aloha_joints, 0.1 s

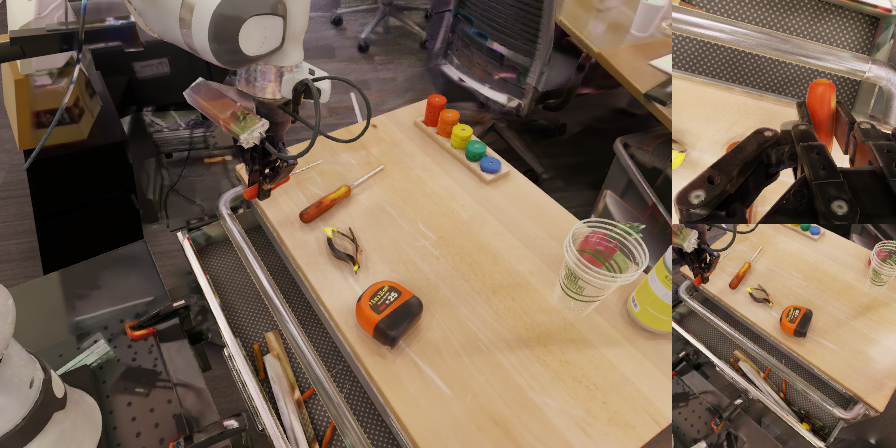R joints 41 5 -15 -136 3 127 7, 386 197 60, -23 -9 -97, -28 96 -2, 21. Camera 234 -357 595, 31 59 -74, 89 -46 0
[0.719, 0.085, -0.260, -2.378, 0.060, 2.222, 0.120, 0.25]

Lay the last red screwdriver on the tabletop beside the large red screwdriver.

[0.695, 0.191, -0.260, -2.295, 0.099, 2.302, 0.040, 0.00]
